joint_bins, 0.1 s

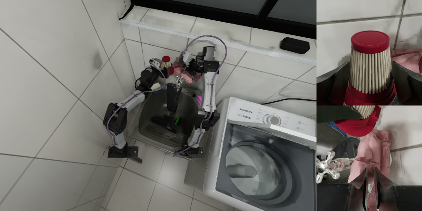R joints -7 108 127 -67 -41 -63, 460 -197 324, 58 59 -57, 82 -44 38, 10. L joints -28 106 79 40 7 -2, 500 -68 327, 79 -57 21, -59 -81 0, 73. Camera -128 -37 970, 46 2 -89, 1 -100 -2

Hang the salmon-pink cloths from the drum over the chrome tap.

127 132 135 120 125 122 0 128 128 128 128 128 128 118
